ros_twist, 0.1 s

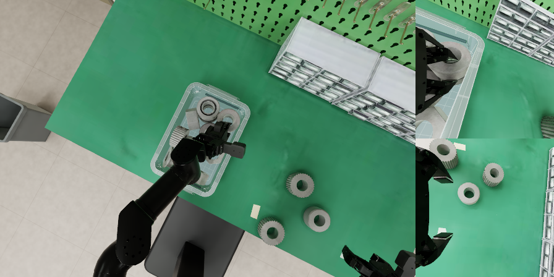R 486 -433 181, 31 11 -95, 16 -99 -6, 106. L 699 186 94, 58 -26 -77, -81 -32 -50, 43. Camera 567 216 967, 7 3 -100, 43 -90 0

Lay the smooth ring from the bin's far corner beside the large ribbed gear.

right_twist: {linear: {x: 0.000, y: 0.000, z: 0.000}, angular: {x: 0.00, y: 0.00, z: 0.00}}
right_gripper: {position: 0.106}
left_twist: {linear: {x: -0.021, y: -0.001, z: 0.110}, angular: {x: 0.00, y: 0.03, z: 0.00}}
left_gripper: {position: 0.000}
